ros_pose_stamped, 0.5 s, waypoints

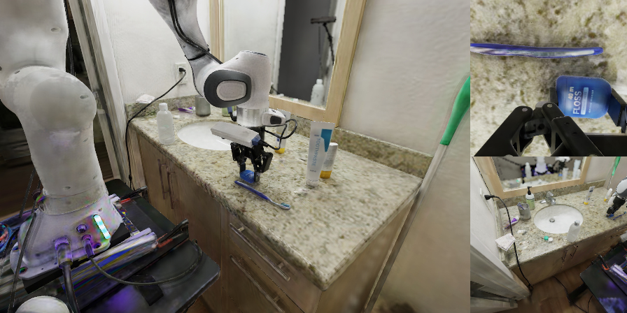R 399 -187 13, -1 -1 -100, 0 100 -1, 54. Camera -77 -568 386, 65 61 -45, 68 -73 1
pose: {position: {x: 0.3991, y: -0.1869, z: 0.0128}, orientation: {x: 0.002, y: -1.000, z: 0.004, w: 0.005}}
gripper: {position: 0.0535}

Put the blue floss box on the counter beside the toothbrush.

pose: {position: {x: 0.3971, y: -0.1829, z: 0.0137}, orientation: {x: 0.002, y: -1.000, z: 0.001, w: 0.001}}
gripper: {position: 0.0132}
